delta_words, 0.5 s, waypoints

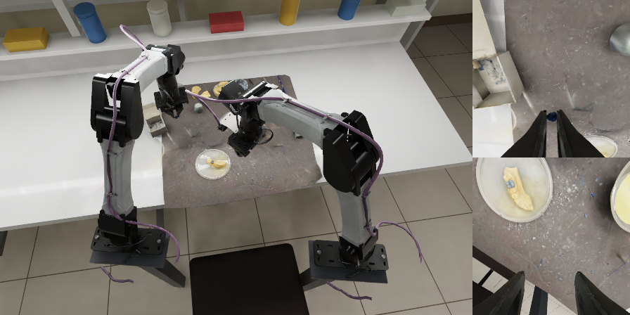R 33 754 454, -8 100 5, 63 1 78, 45. L -200 797 614, 0 100 -3, 96 1 27, 9. Camera 872, 1 87 49, 100 -1 0

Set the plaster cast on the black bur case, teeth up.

R left 57 down 28 away 5 tipnear 2 ccw 10 tipright 4 close 1 L left 54 up 9 near 2 tipaway 1 cw 6 tipright 1 close 4
